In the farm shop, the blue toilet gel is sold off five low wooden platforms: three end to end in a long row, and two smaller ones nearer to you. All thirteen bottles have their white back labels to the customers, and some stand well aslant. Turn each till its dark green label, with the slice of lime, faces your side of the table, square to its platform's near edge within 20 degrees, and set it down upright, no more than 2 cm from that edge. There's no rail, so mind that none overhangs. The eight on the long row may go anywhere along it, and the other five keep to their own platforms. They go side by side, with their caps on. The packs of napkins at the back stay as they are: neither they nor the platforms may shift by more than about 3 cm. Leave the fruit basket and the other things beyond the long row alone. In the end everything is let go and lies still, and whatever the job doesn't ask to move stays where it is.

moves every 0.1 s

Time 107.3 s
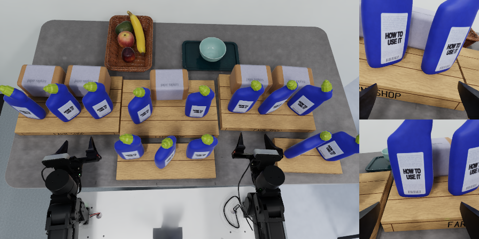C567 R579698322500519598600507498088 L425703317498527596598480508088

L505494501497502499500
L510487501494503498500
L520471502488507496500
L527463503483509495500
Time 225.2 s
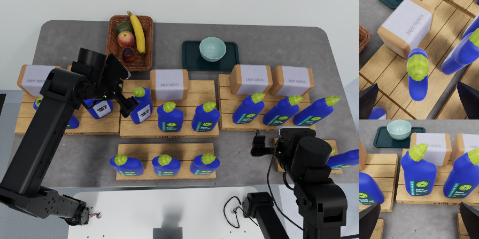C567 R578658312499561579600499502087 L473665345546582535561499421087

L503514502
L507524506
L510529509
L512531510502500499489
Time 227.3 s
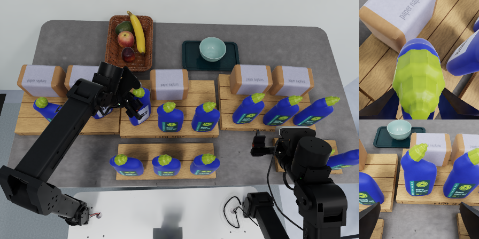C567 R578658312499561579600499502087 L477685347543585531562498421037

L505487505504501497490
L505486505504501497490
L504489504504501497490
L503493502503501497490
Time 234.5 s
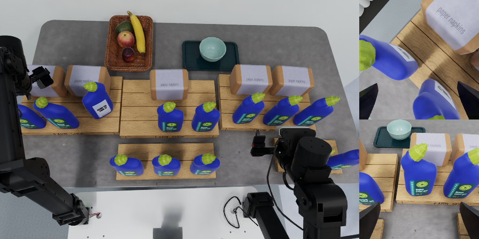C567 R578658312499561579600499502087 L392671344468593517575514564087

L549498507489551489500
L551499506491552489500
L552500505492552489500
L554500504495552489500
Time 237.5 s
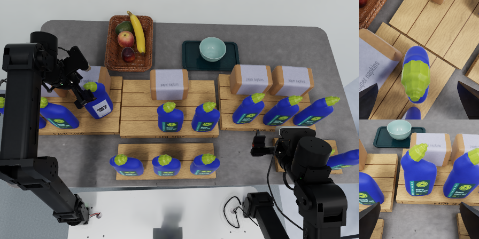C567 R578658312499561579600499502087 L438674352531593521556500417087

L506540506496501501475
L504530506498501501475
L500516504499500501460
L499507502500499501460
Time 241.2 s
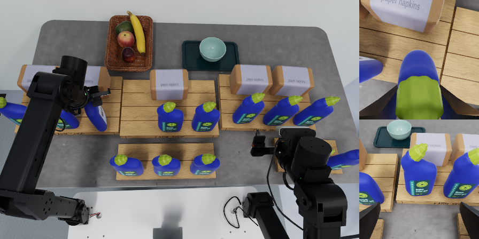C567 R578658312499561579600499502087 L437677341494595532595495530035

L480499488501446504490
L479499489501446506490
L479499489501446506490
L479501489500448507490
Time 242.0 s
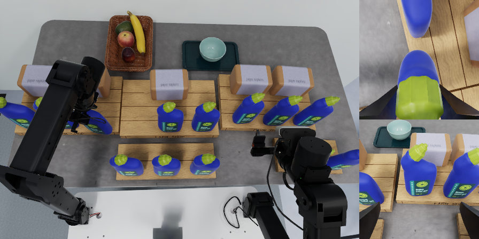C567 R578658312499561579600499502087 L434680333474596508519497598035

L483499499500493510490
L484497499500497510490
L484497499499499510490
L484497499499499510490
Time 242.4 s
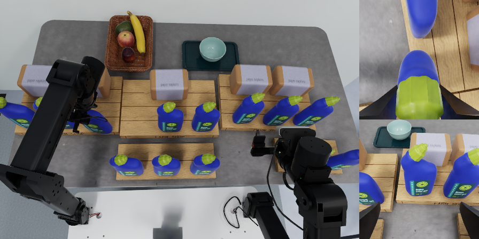C567 R578658312499561579600499502087 L434681333473596507515497599035

L484497499499500510490
L486498500499500509490
L489498500500500507490
L493498500500500505490
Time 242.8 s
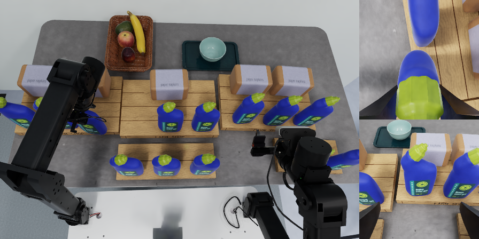C567 R578658312499561579600499502087 L431680332467594506515499599035

L496499500
L498499500
hold
hold
hold
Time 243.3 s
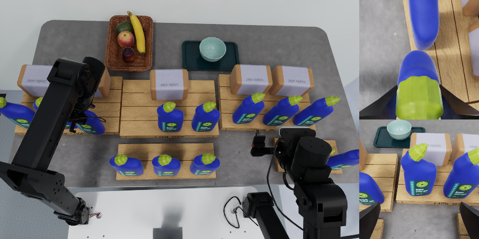C567 R578658312499561579600499502087 L430680332465594506515499599035

hold
L502501505
L504502511501500500490
L505503515
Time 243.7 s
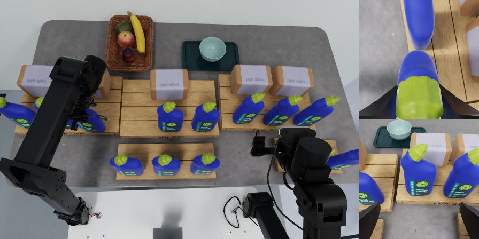C567 R578658312499561579600499502087 L431680335465593506515500599035

L506503515502500501490
L505505513
L504508510
L501509506
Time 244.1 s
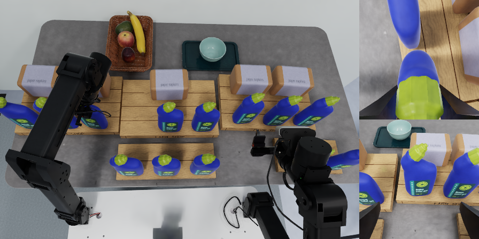C567 R578658312499561579600499502087 L433683339464593507515499599035

L500509503
L501509500499499499490
L503510498
L503509498498499498540
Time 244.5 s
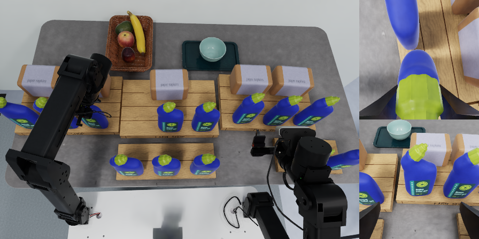C567 R578658312499561579600499502087 L432684339463593508515498599035

L504508499498500498540
L503506499498500498540
L503503499498500498527
L505496498501501497512
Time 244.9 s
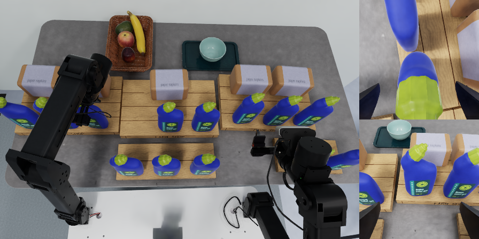C567 R578658312499561579600499502087 L432683339462592508515497599083

L506489497504502497505
L506474492508504496500
L505462488511505494500
L502459480512506494500
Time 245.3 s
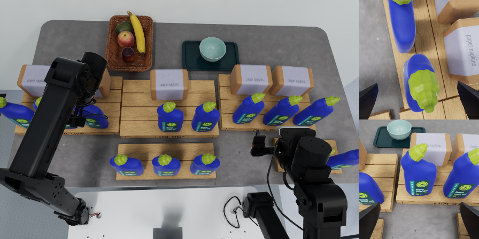C567 R578658312499561579600499502087 L432670336464590523519483597087

L500463475511507494500
L501475479508507495500
L502486484504505496500
L505498492500504496500
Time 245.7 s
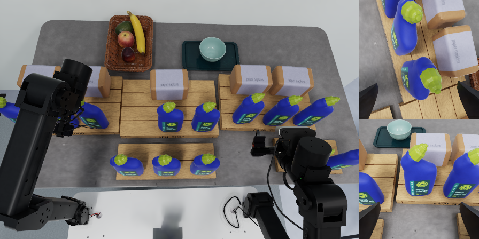C567 R578658312499561579600499502087 L430659329467587536523470593087

L506504497498503497500
L506506500498502497500
L506506500498502497500
L506506500498502497500
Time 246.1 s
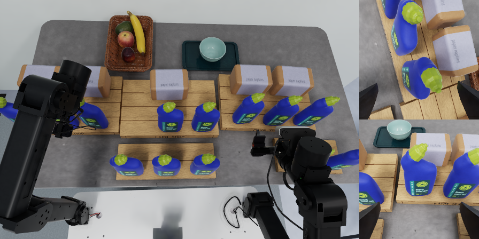C567 R578658312499561579600499502087 L430659329467587536524470592087

L506506500498502497500
L506505500499501496500
L504503500
L503501500
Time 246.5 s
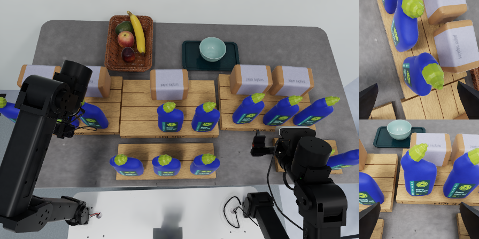C567 R578658312499561579600499502087 L432660329470588536524471593087

L501500500
hold
hold
hold
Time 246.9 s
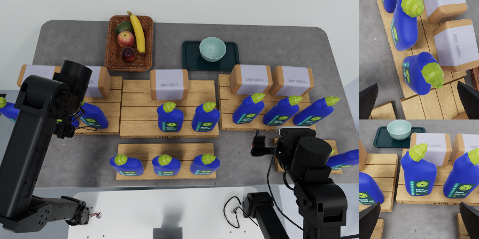C567 R578658312499561579600499502087 L432660329470589536524471592087

hold
hold
hold
hold
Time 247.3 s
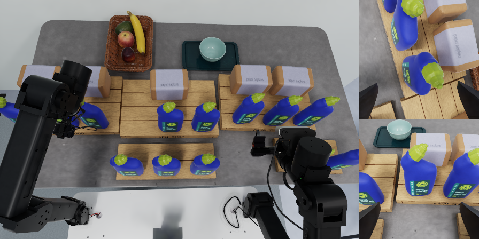C567 R578658312499561579600499502087 L432660329471589536524471593087

hold
hold
hold
hold
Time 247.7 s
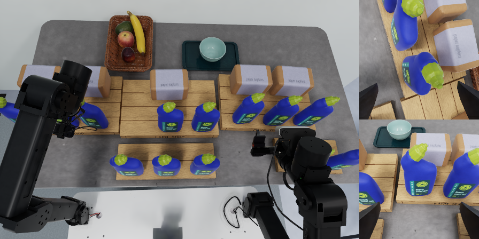C567 R578658312499561579600499502087 L432660329471589536524471593087

done
